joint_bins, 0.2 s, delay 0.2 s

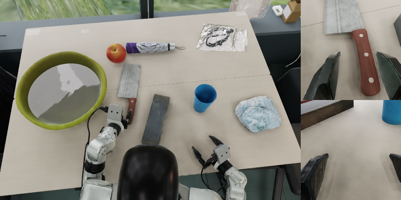R joints 21 -30 -14 -14 27 1 47, 217 -189 23, 76 57 -30, 58 -81 -7, 82. L joints -18 19 6 -41 -39 77 19, 319 128 57, 86 -17 -48, -17 -98 4, 45. Camera 2 -4 856, 42 3 -91, 7 -100 -1

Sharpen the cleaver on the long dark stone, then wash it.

128 128 128 128 128 128 128 255 122 119 122 134 135 127 139 141
